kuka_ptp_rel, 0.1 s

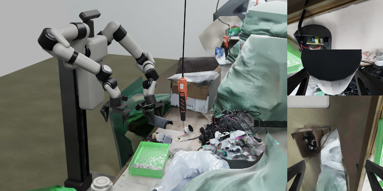R joints -71 89 -91 -128 -1 27 -55, 275 -290 150, -4 2 -100, 100 3 -4, 89. L joints -40 15 -61 -100 -79 -40 -70, 430 -110 109, 40 -15 -91, 33 95 -1, 67. Camera 933 -1644 832, -33 88 -34, 94 35 0

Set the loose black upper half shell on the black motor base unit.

R: GRIP(88.7)
L: PTP_REL {A1 0.00, A2 -0.78, A3 -0.11, A4 0.65, A5 -0.66, A6 -0.17, A7 0.36}
L: GRIP(51.6)
